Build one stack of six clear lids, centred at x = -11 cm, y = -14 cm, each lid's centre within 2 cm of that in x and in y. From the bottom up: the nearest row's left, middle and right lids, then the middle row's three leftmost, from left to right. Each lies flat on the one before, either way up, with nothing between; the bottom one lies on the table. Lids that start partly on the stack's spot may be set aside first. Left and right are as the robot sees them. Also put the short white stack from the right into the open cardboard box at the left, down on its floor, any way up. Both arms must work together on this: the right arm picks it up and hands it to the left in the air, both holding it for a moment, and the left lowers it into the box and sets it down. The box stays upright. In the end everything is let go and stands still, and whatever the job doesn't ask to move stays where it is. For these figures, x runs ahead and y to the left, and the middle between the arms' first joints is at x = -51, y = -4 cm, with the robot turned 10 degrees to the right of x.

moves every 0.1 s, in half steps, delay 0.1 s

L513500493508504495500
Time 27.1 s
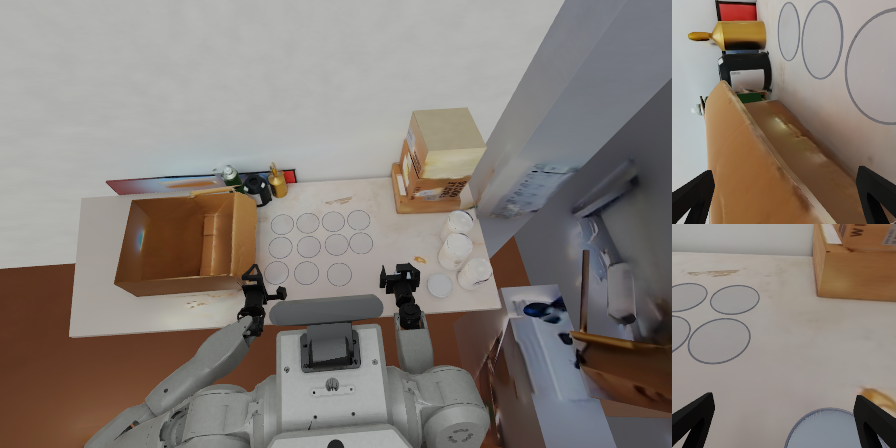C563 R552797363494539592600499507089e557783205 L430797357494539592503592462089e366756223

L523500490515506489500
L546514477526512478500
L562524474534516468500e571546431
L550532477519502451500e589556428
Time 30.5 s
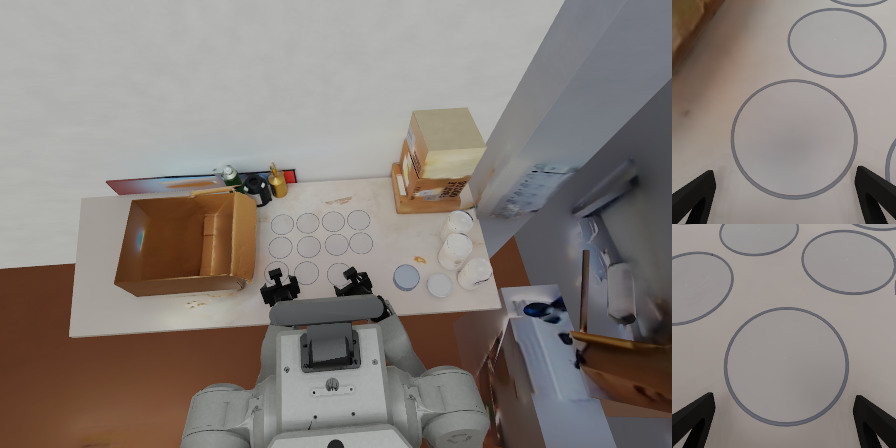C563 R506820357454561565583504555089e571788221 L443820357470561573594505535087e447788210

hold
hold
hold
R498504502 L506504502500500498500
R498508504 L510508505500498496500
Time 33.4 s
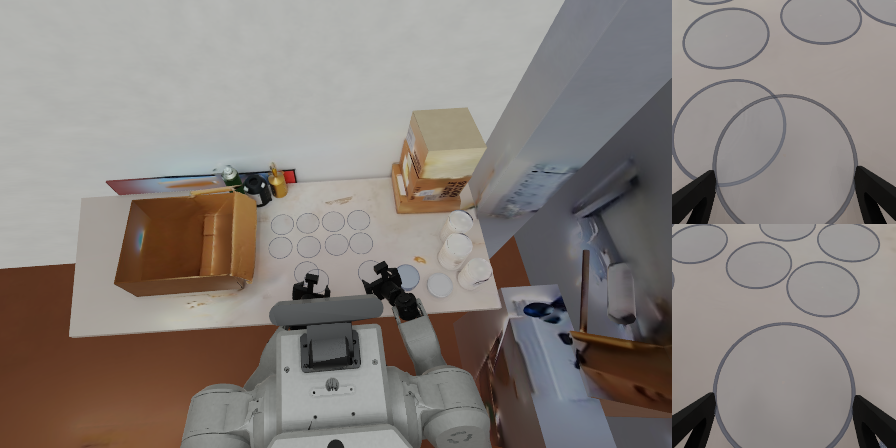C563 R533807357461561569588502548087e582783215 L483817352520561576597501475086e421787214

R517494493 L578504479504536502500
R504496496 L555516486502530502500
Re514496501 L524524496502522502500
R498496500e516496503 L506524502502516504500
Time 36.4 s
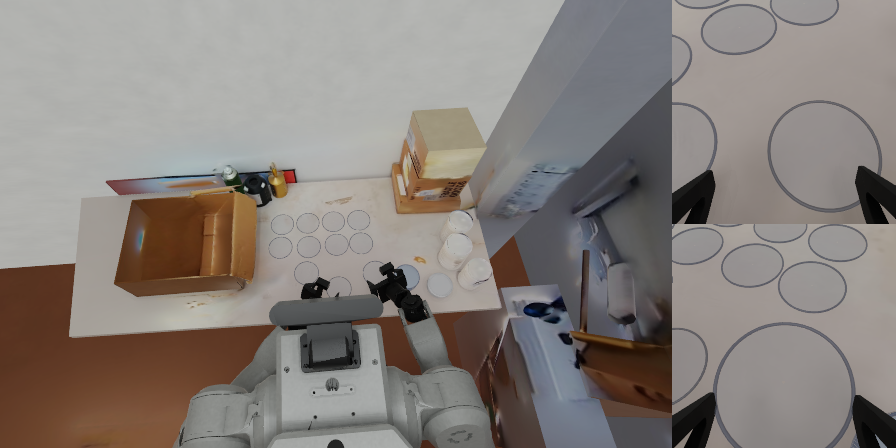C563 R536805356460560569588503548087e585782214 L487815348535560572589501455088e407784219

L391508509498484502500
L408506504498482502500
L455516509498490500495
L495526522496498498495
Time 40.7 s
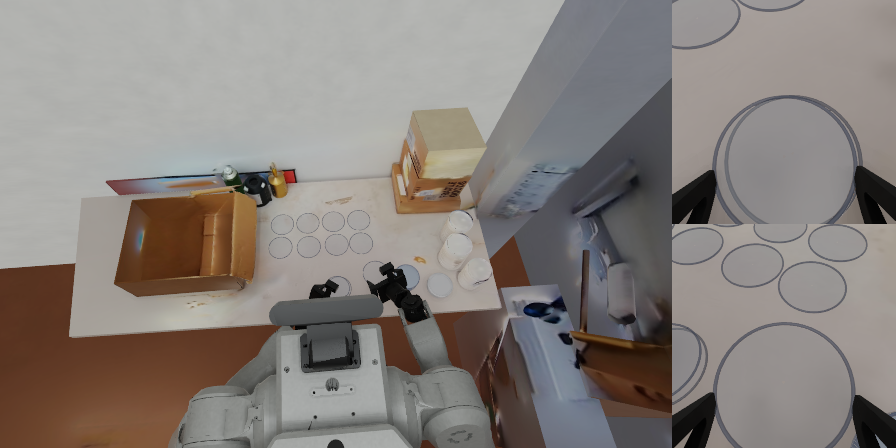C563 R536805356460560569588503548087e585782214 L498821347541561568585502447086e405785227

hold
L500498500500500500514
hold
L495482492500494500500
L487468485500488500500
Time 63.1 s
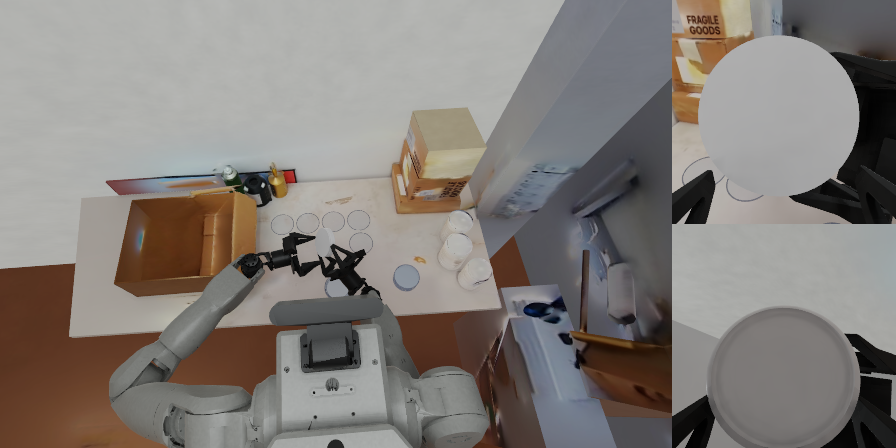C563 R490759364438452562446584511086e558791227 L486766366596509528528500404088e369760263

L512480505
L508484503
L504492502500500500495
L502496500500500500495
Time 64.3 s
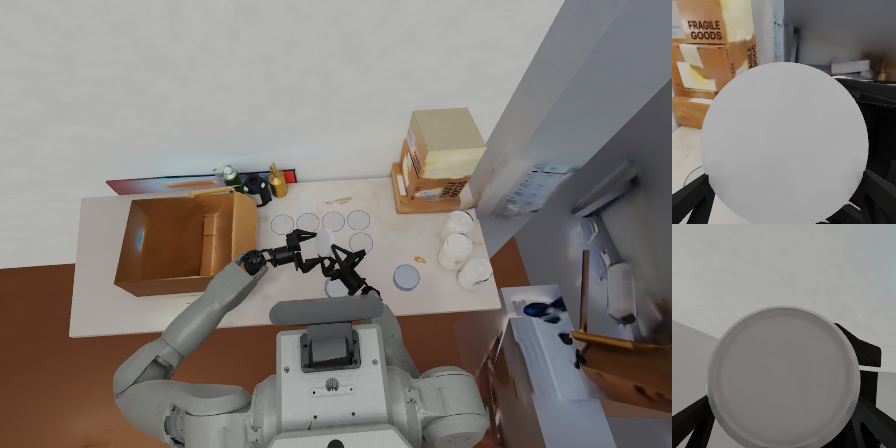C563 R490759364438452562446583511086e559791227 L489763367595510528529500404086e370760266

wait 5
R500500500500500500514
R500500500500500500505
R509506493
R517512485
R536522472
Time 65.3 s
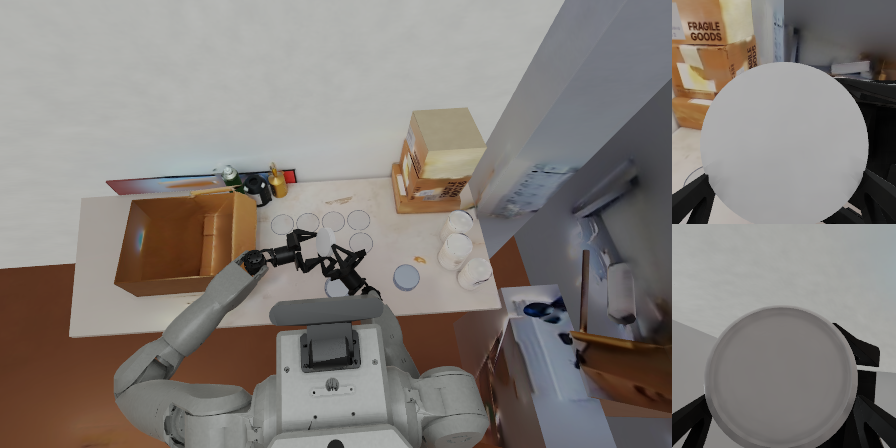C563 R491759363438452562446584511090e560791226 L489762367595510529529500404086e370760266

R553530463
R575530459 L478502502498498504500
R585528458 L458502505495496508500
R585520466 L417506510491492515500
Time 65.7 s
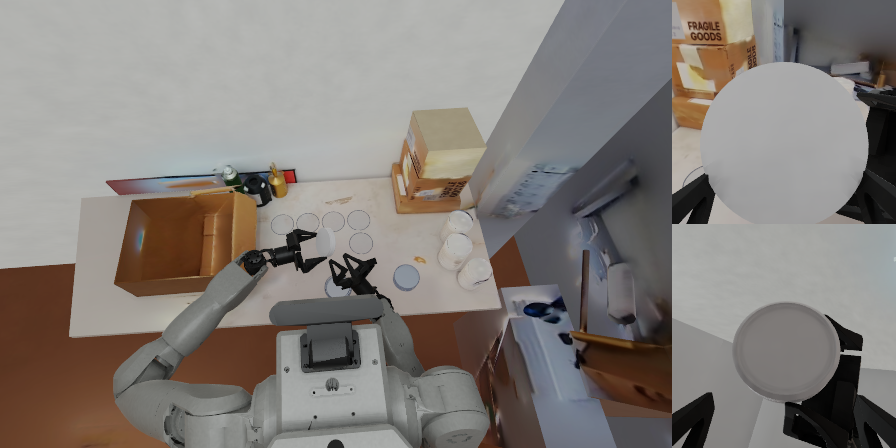C563 R502765357438452562447584511090e567788220 L488762367595510529529499404086e369759265

R574518473e574476477 L385510514486488523500
R552510479e565480488 L361514515484484527500
R527504490 L405512508489490519500
R522502494 L399512507489490521500
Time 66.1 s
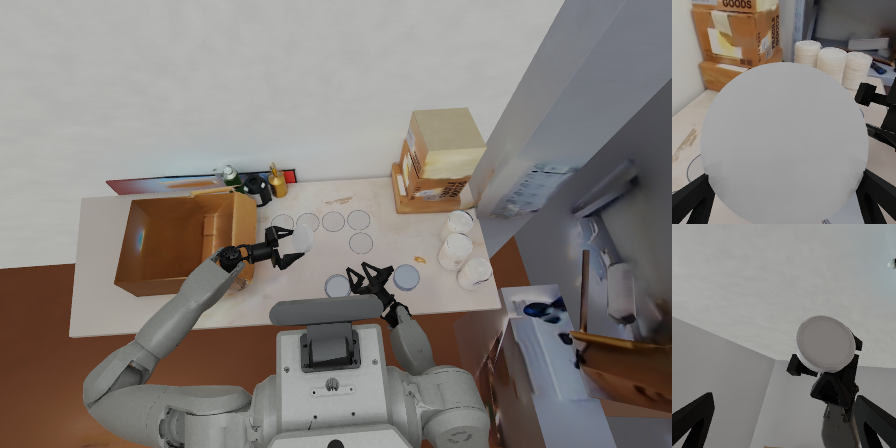C563 R514768352437453562448585510090e579784214 L467762370590525535537496407086e358747261

R514496497 L379512510484488523500
R506496498e528494506 L341514515480484531500
R504496498e529494510 L322510524482480535500
R504498500 L328510520482480535500e458412469
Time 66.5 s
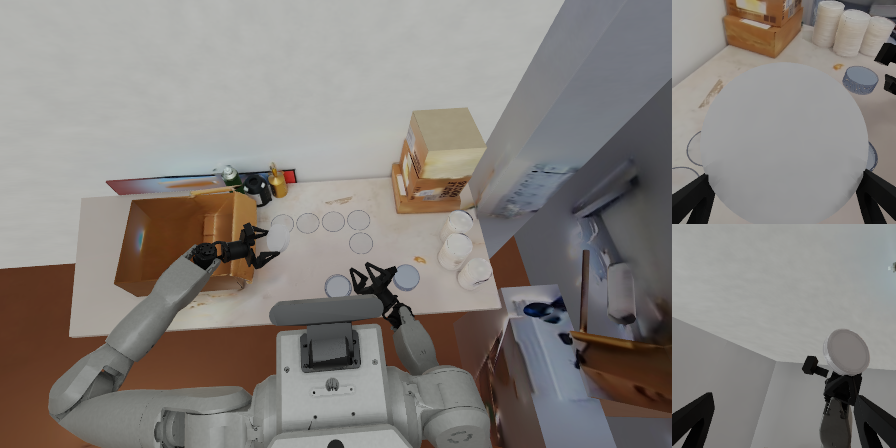C563 R517768352438453563447584510090e582783214 L445764372582542538545492411086e349733256

R504496502 L337508515482484531500e470424474
R502494502 L343514513482484529500
L343522511478484531500
Re518496507 L339512515480482531500
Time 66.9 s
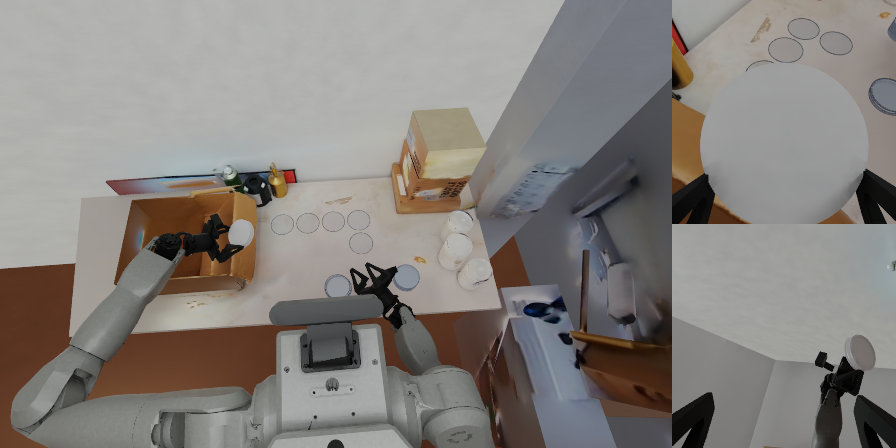C563 R517768352437453562447584511090e584783215 L414765376567562540556492417086e343718252

Re519496509 L338502521484482531500
L338500521484482531500
L342514521482480533500
L348530520482480533500
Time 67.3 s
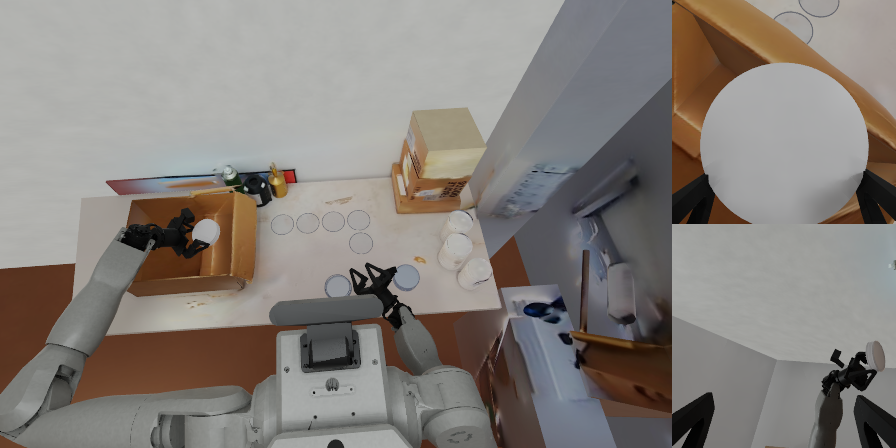C563 R516768351437453562447584510090e586782216 L383768379547580537567495426086e341711252

L368562519484484527500
L386588518487486521500
L425614515491492511500
L455630509
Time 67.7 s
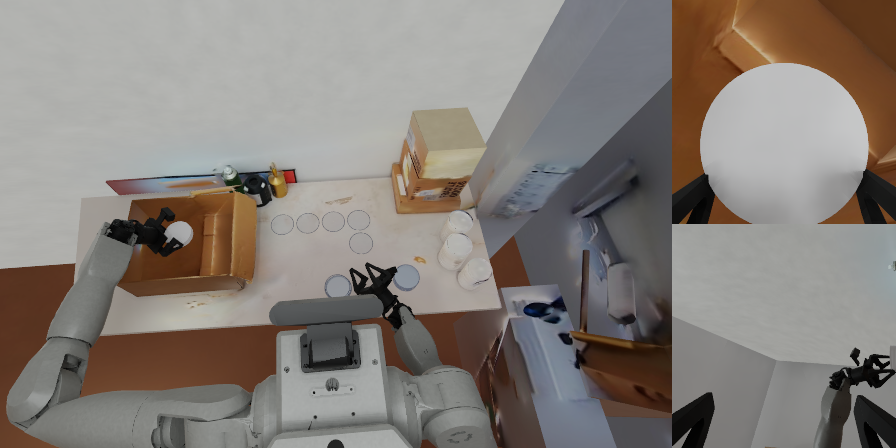C563 R517768352438453562447584511090e586782216 L357780382527591532574502433086e343717257

L484626505
L494620504
L498604500
Re510498505 L500592500
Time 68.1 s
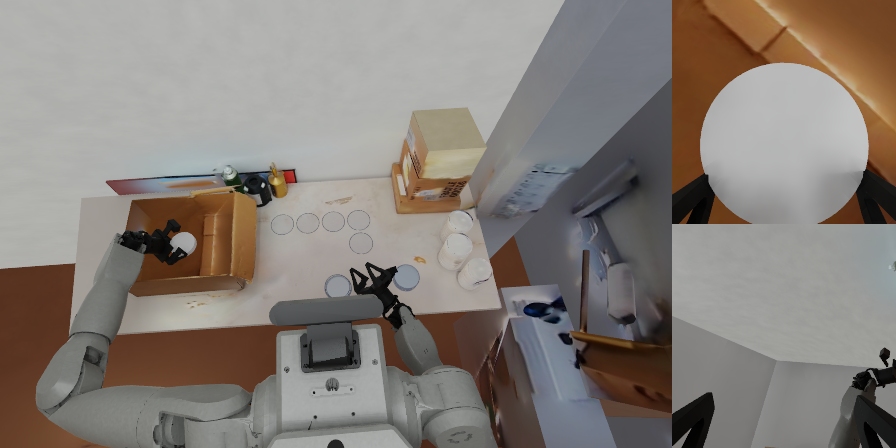C563 R517768352438453562447584511090e587782216 L353803383528591531574500433086e348728261

Re510498505 L500574500e524548508
L498562500e522542507
L500548498
L502540494
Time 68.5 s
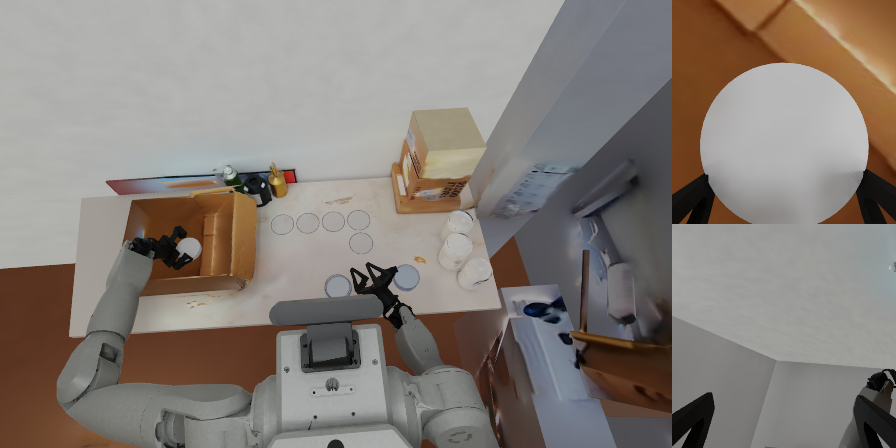C563 R517768352438453562447584511090e588782216 L353816384527591531575500433086e352736263

L498520498
L494508498
L494502498
L492504497
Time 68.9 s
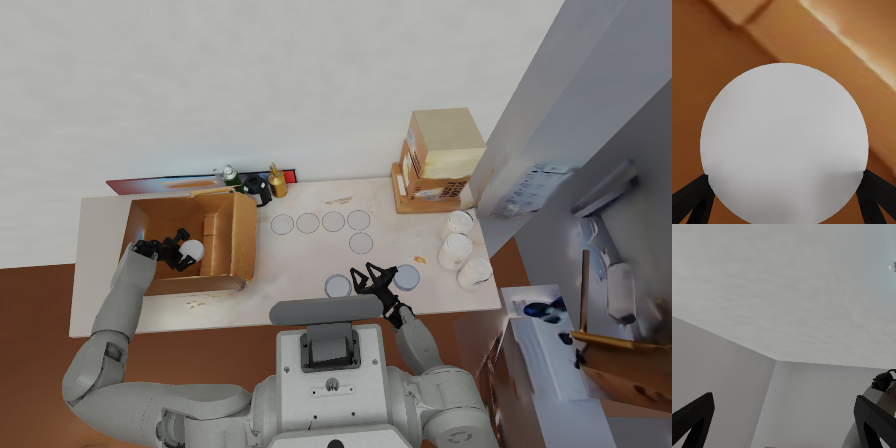C563 R517768352438453562447584511090e588782216 L354819384528591531574500433086e353738264

L494504498
L492502497
L494502498
L496502498
L496502498
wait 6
L502500500500500498514
hold
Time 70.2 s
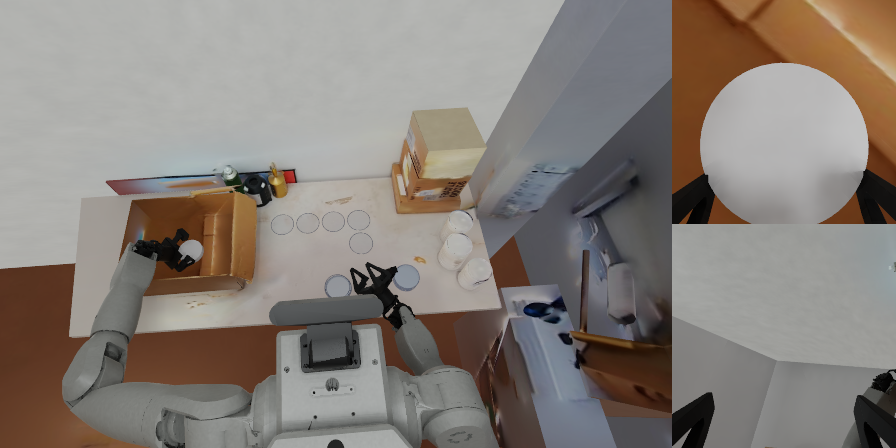C563 R517768352438453562447584511090e588782216 L353819384528591531574500433086e353738264

L494488494
L491476487
L489446487
L486422493
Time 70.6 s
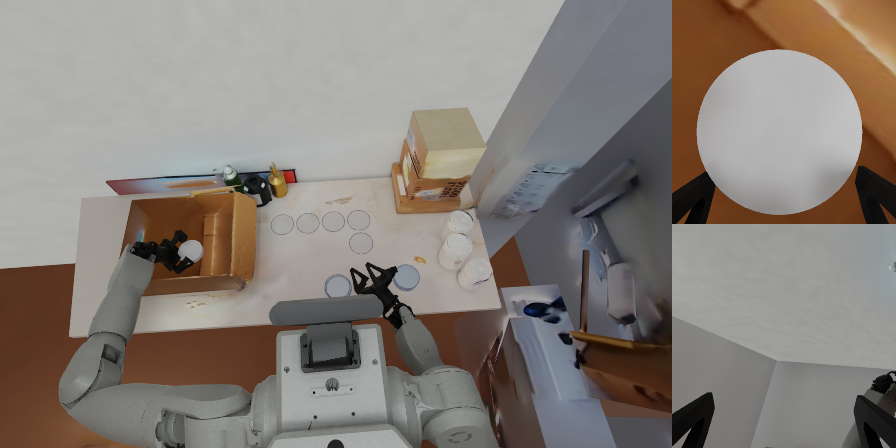C563 R517768352438453562447584511090e588782216 L352818381528591530575500433088e352736262

L490394497
L492374501
L494374500
L492380499
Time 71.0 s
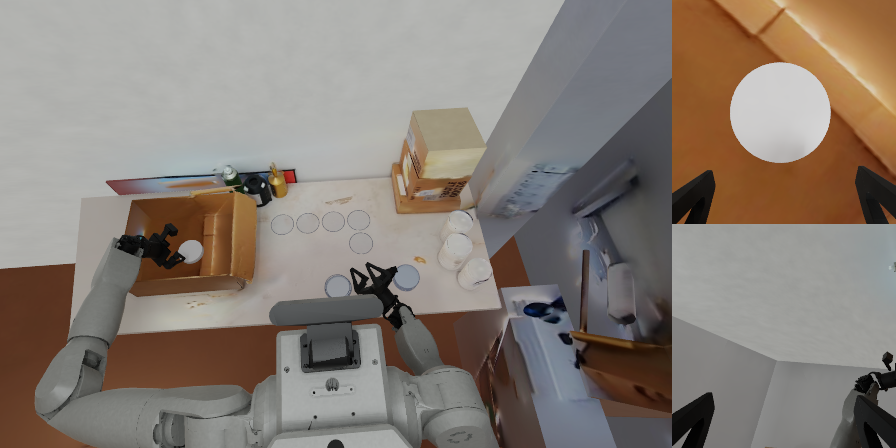C563 R517768352438453562447584511090e588782216 L351800380528591530575499434088e347726258

L494402500
L498416500
L500440500
L504454502
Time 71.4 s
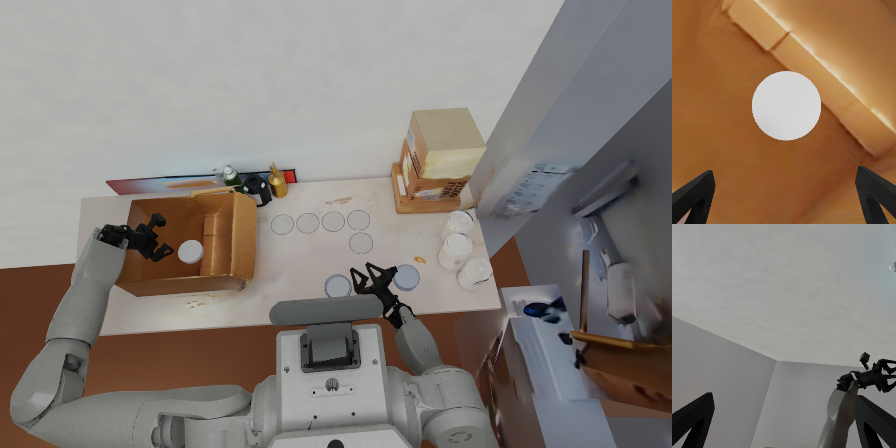C563 R517768352438453562447584511090e588782216 L349782379527591531575500434088e343717256

L502476502
L504486502
L504492502
L506494502
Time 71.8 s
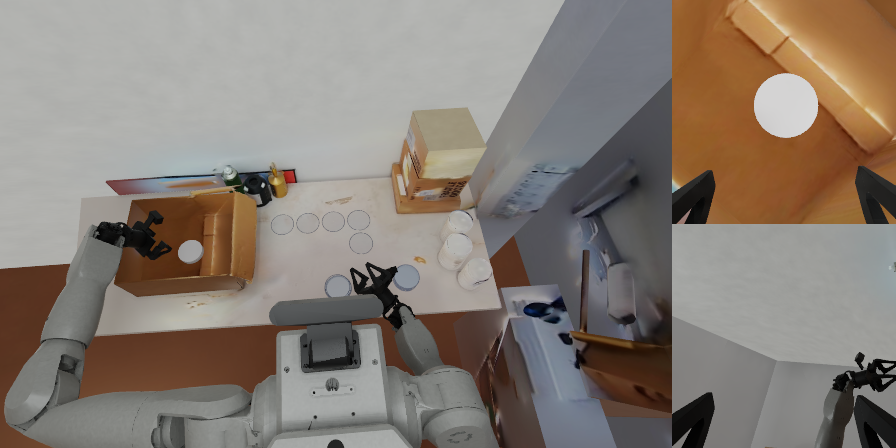C563 R517768352438453562447584511090e588782216 L349779379527591531575500434088e343715255

L504496502
L504496502
L504496502
L504496502
L502496502
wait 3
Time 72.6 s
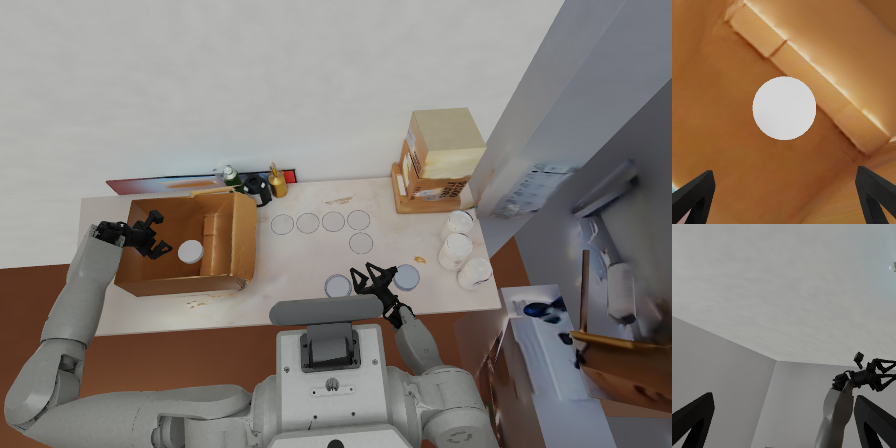C563 R517768352438453562447584511090e588782216 L350778379528591531575500433088e343715255

hold
hold
hold
hold
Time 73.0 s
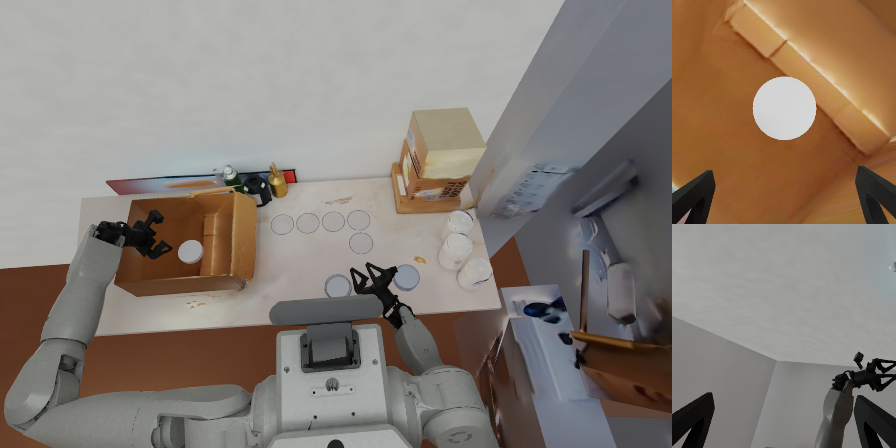C563 R517768352438453562447584511090e588782216 L350778379528591531575500433088e343715255

hold
hold
hold
hold
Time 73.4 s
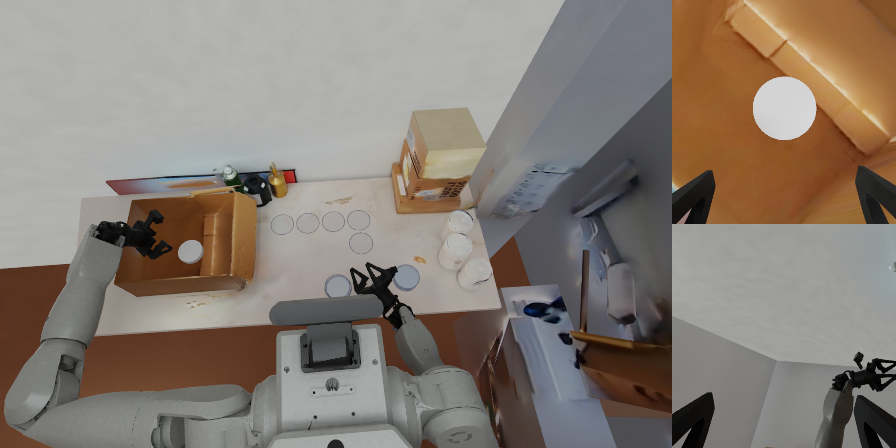C563 R517768352438453562447584511090e588782216 L349778379528591531575500433088e343715255

hold
hold
hold
hold
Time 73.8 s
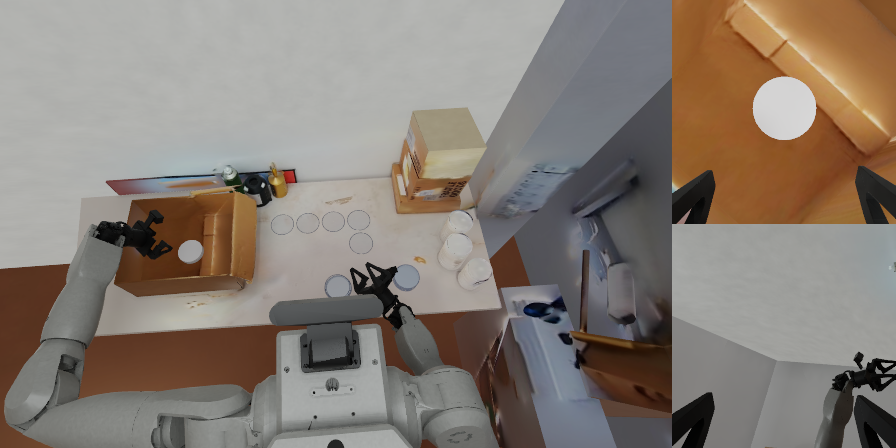C563 R517768352438453562447584511090e588782216 L349778379528591531575500433088e343715255

done
